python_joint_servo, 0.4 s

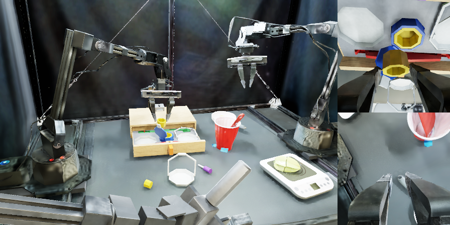R joints -55 -5 13 26 103 -114, 153 -248 226, -51 13 -85, 45 88 -13, 15. L joints 32 21 -3 -14 85 -57, 151 102 113, -32 7 -95, -1 -100 -7, 34. Camera -745 287 525, 90 -21 -39, -23 -97 1
right.servo_j([-0.962, -0.090, 0.223, 0.449, 1.794, -1.990])
right.gripper.move(0.015)
left.servo_j([0.550, 0.364, -0.044, -0.242, 1.477, -1.000])
left.gripper.move(0.034)

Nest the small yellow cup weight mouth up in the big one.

left.servo_j([0.577, 0.442, -0.100, -0.352, 1.482, -0.912])
left.gripper.move(0.022)
